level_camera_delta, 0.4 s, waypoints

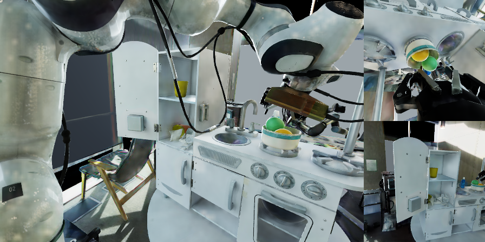R 341 116 578, 13 74 67, -83 -29 48, 75. Camera 699, 1 24 97, 100 -3 0

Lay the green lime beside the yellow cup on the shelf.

R514538530498487500501
